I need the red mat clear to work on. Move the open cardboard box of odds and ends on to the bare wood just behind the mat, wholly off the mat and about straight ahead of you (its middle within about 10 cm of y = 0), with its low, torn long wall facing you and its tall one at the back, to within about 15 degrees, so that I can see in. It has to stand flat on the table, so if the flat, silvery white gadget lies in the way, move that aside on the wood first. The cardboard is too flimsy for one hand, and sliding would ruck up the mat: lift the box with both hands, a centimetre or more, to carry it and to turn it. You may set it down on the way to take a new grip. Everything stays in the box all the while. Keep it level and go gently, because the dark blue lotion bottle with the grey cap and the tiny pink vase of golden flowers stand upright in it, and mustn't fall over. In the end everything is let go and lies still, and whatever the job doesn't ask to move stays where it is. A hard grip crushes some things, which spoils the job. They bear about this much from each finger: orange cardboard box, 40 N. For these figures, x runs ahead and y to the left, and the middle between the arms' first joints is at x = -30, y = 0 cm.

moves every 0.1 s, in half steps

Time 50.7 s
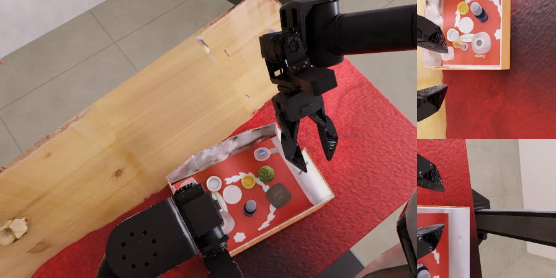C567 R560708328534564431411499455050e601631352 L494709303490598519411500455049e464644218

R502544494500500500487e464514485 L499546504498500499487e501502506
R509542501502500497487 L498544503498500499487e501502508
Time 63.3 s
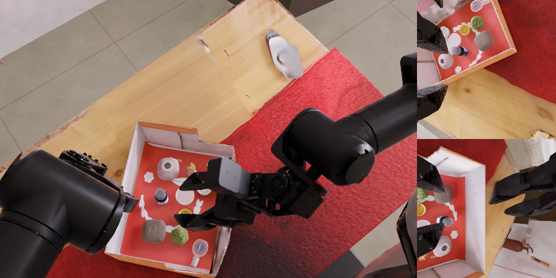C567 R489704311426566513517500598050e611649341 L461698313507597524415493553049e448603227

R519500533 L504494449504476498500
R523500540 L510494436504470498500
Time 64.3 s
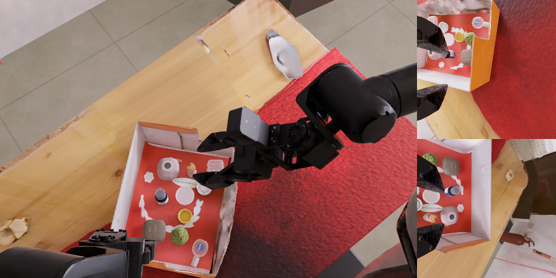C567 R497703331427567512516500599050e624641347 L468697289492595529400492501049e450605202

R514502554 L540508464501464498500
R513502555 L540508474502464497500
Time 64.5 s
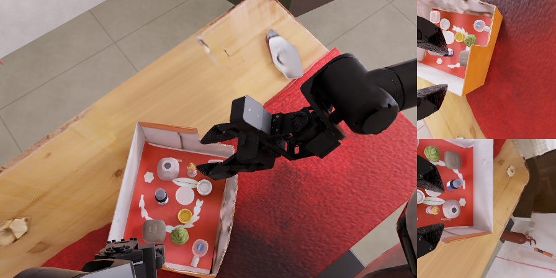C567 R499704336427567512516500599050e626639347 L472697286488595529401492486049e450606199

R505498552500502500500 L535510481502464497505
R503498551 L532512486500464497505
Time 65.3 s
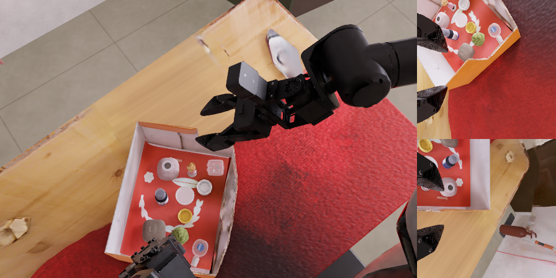C567 R498704351428568513518500598055e626636350 L476701284474594522425495435054e452612199

R486500510498500499500 L512514496502466497500e506536509
R485500507 L509514497502464497500e508538510
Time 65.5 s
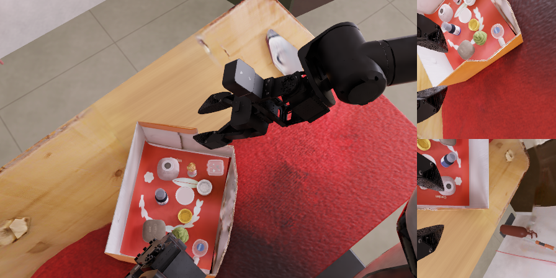C567 R497704352428568513518500598055e624636350 L476702283472594519434496425054e452616200

R485500504 L510512500502462497500
R485502504 L512510501504464498500
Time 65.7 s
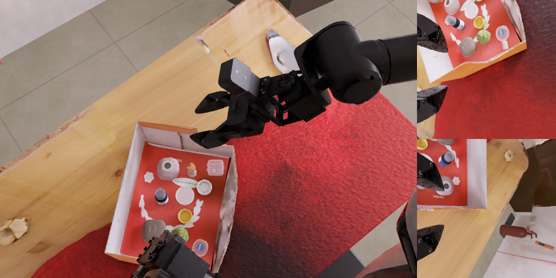C567 R495704352428568513518500598055e623636350 L476703283469594516446497416054e453619201

R491502503 L512506501501482498500
R492500501501500498500 L511508498500482497500
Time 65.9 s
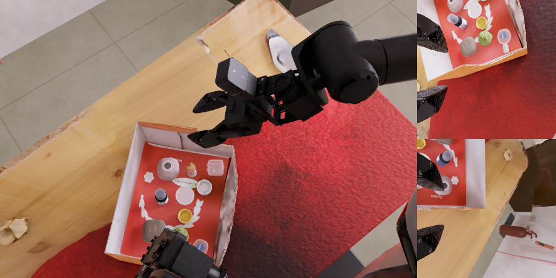C567 R494705352428569513518500598055e622636350 L476704283469594514452497412054e453622203

R492502501 L503508500503468500500
R490500500e490510493 L507510500504464498500
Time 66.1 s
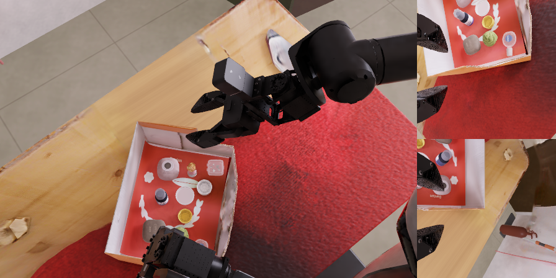C567 R493704352429569513518499598055e621637350 L476704283467594511464499407054e454624205

R493502503e492510494 L509510497502464497500
R496504499 L507506500501472498500
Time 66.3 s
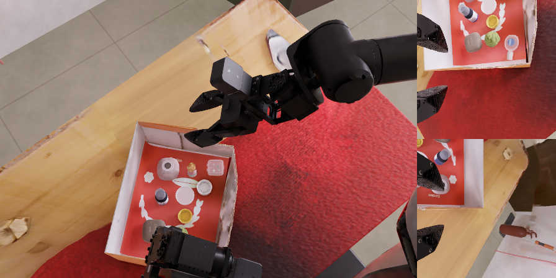C567 R493704353429569513518499598055e620637349 L476705283466594507477499403054e455628208

R498504499 L506504502501480498500
L503502502501490498500
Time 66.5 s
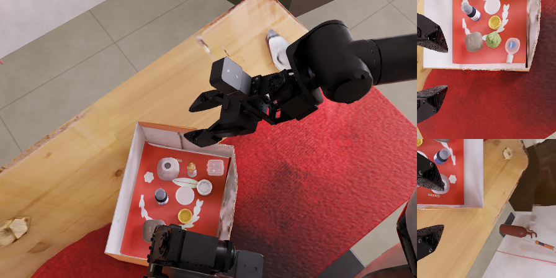C567 R492704353429569513518499598055e620637349 L477705283466594506482500402054e455630209

hold
hold
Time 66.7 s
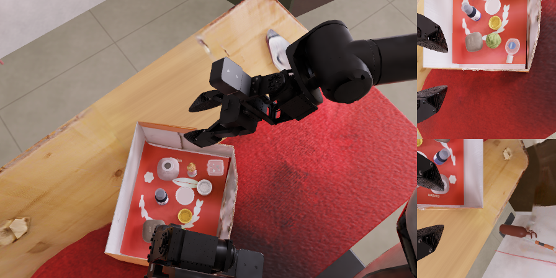C567 R492705352429569513518500598055e620638349 L477705283466594506483500401054e455630209

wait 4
R498512503498498499496 L500512500500500500496
R495524504 L497524500
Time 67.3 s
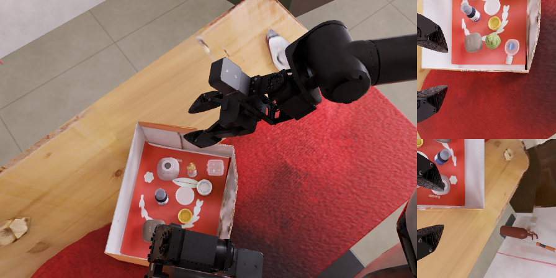C567 R492706353429569512517500599053e619638349 L477707283466594506483500401052e456630209

R494532505501500498487 L497532498500500500487
R491538499500500497488 L497536498500500500488
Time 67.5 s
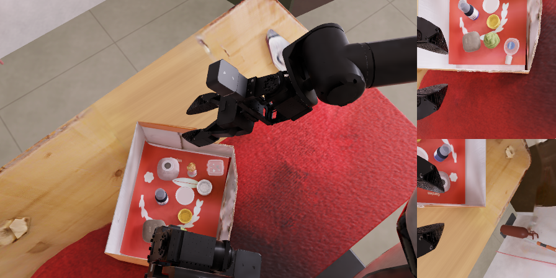C567 R491709354429569512517500599047e618639349 L476710283467594506483501401046e456631209

R492542497498500499487 L495538497499500502487
R493540500500500500487 L495538497499500502487
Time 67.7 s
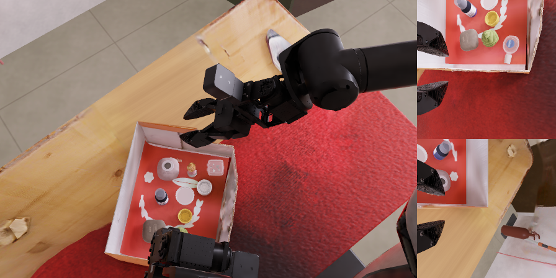C567 R490713354429569512517500599039e616640348 L476714283466594506483500401038e457632210

R496538499500500497487 L497534498498500499487
R494530498498500499487 L498528499498500499487
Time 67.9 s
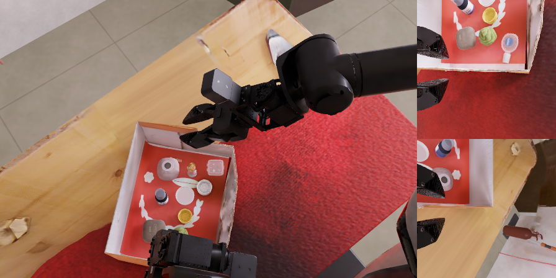C567 R489716354429570512517500599030e615641347 L475717284466594506483500401029e457633210

R496516499500500500487 L498514499500500500487
R504510498500500500487 L502506497500500500487
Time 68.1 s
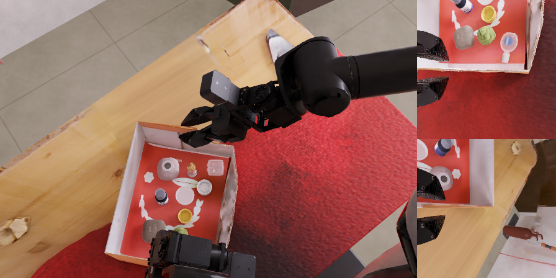C567 R489718354429570512517500598022e614642346 L475718284467594506483500401021e457634210

R502502497500500500487 L501502498500500500487
R501502498500500500489 L500500497500500500489
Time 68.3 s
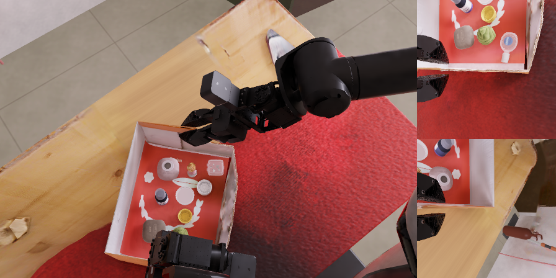C567 R489718354429569512517500598014e614642346 L475718283467594506483500401013e457634210

R501500498500500500491 L500500500500500500491
R501500498500500500493 L500500500499500502493
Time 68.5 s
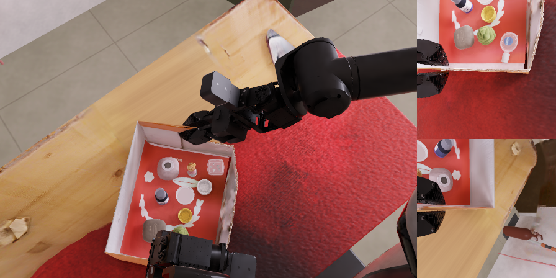C567 R489718353429569512517501599006e614642346 L475718284467594506483500401006e457634210

R502500501501500498495 L500500497499500502495
hold
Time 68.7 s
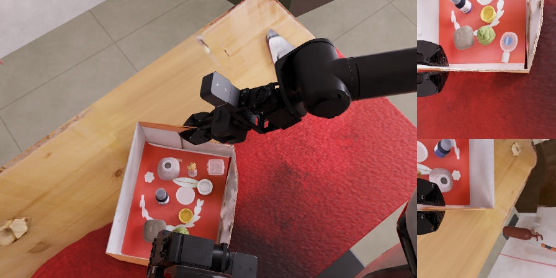C567 R489718353429570512517500599004e614642346 L476718284466594506483500401004e457634210

hold
hold
R500494503500500500504 L497494498500500500504
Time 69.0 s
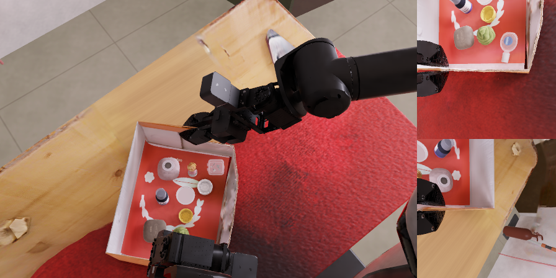C567 R489718353429570512517500599004e614642346 L476718283466594506483500401004e457634210

R500488503 L497488498
R501480506 L497480500e491484506
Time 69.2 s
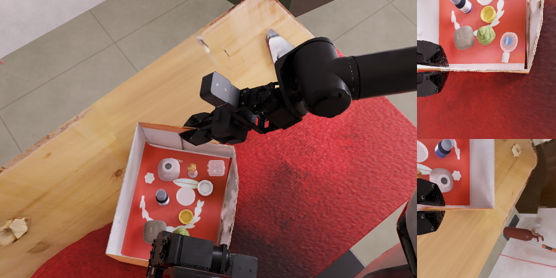C567 R489717352430570511517501599004e615642347 L476717283467594506483500401004e457633210

R500472507 L498472503e490482508
R498468506e504500501 L496470502
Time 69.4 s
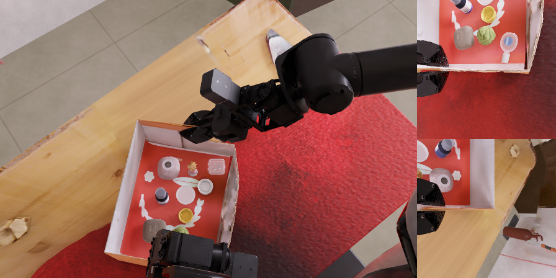C567 R489714353430570511517501599004e615641347 L476714283467594506483500401004e456631210

R498470506e506500499 L497472500
R499482504 L498484499
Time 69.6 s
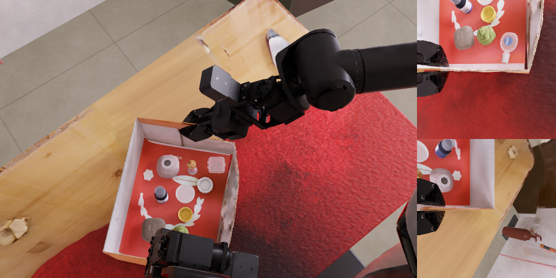C567 R489712353430570511516500599004e615641347 L476712283466594506483500401004e455630210

R498492506 L499494502
R499496504
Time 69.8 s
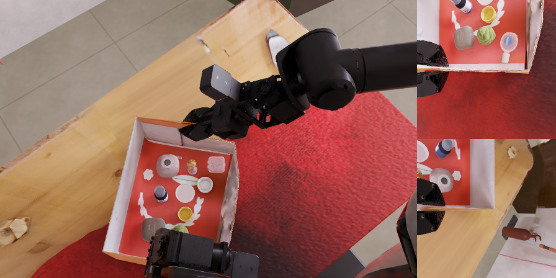C567 R489711353429570512517501599004e615641347 L476712283466594506483500401004e455630210

R499496504
R499498504
R499498504
R499498504
R499498504
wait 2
R502500511500504500500 L496500509500502500500
R502500518500506500500 L492500521500506500500
